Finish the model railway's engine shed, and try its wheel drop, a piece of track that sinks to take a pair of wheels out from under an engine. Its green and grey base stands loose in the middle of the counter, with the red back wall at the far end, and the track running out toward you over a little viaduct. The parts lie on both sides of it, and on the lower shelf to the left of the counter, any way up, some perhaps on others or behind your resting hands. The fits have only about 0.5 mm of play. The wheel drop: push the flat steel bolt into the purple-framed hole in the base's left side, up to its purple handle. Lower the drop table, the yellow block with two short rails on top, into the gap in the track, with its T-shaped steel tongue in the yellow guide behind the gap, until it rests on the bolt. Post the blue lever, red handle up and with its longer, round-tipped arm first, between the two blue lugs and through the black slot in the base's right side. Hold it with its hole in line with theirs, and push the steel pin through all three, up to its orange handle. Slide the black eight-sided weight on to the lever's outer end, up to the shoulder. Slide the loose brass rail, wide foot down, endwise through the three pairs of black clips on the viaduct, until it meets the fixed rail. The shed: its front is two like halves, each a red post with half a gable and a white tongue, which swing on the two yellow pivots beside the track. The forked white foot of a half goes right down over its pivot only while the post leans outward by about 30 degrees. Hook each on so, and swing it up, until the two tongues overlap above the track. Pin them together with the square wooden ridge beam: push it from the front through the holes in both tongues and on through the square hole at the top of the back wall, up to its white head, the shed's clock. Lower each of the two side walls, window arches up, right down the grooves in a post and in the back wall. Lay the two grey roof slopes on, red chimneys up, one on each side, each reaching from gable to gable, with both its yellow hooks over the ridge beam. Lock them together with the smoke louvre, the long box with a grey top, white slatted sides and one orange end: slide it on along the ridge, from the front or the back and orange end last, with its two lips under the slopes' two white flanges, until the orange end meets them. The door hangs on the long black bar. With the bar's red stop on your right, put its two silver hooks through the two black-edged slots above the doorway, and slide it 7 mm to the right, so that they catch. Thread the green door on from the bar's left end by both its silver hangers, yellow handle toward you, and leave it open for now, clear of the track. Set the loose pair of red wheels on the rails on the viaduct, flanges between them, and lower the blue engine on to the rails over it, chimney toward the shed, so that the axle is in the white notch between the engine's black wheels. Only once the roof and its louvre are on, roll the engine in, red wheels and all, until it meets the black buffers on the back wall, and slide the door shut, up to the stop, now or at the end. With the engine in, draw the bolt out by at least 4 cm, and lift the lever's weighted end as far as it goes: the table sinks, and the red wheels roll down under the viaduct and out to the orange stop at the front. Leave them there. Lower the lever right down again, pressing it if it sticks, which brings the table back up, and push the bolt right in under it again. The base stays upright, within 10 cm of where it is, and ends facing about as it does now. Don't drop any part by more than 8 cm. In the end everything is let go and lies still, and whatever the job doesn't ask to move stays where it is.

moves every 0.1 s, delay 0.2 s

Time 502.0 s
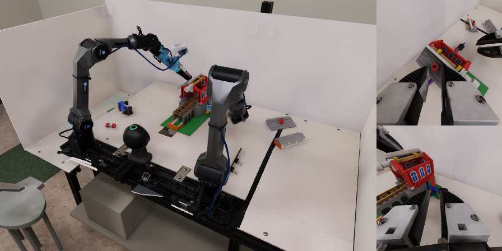C535 R539649507492535593600499509022 L500633541569571515522499402026

R534517499491513497500 L481468492
R537516497491513497500 L488476495
R540516496490514497500 L494485497
R534513496491512497500 L497491498
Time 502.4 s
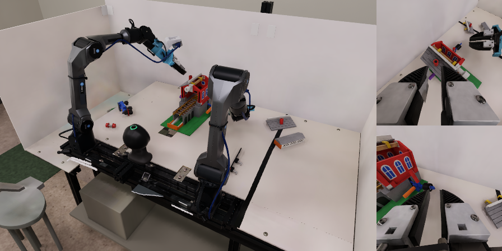C535 R549653507505542591600496496022 L495626540568571514522499402026

R537512494490513497500 L498493498
R540511493489514497500 L499493498
R535510493490512498500 L499493499
R536508491489512499500 L499495499
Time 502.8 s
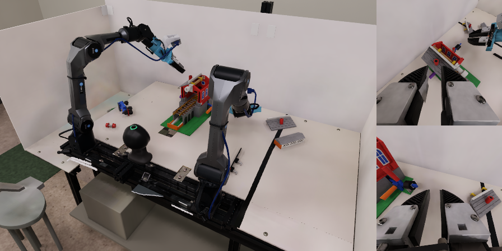C535 R562656506521551584598491481022 L494624540569571515522499402026

R539506490488513499500 L500497499
R535506490489511500500
R536504488488511501500
R538502486487511502500
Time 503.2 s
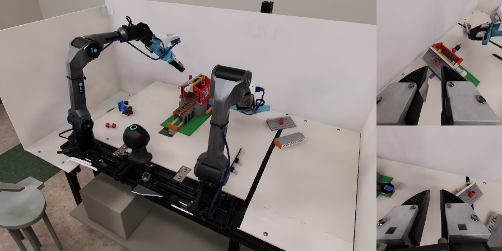C535 R574657504533559574594487468022 L493623540569571515522500402026

R536501485488510503500
R535500482488510504500
R531501482489508505500
R528501482490507506500
